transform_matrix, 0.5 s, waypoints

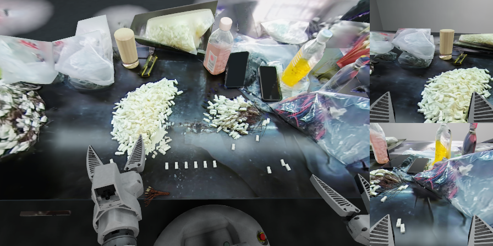R 300 -322 106, 86 -20 -47, -21 -98 2, 119. L 517 254 144, 91 4 -40, 4 -100 -2, 119. Base. Camera 296 147 639, 44 -15 -88, -23 -97 5
right matrix: 0.465 -0.212 0.860 0.300 -0.084 -0.977 -0.196 -0.322 0.881 0.018 -0.472 0.106; gripper: 0.119
left matrix: 0.404 0.041 0.914 0.517 0.000 -0.999 0.045 0.254 0.915 -0.018 -0.403 0.144; gripper: 0.119
base: 0.000 0.000 0.000

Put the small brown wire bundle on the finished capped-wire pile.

right matrix: 0.458 -0.253 0.852 0.261 -0.108 -0.967 -0.229 -0.333 0.882 0.013 -0.470 0.105
base: 0.024 0.001 0.041
